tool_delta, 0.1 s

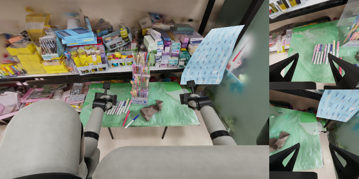R 353 611 527, 15 65 74, 98 -22 -1, 90. L -198 615 531, -8 65 76, 98 17 -5, 89. Base. Camera 781, -1 71 70, 100 2 0

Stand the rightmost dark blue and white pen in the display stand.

R500500500500500500499 B509497500
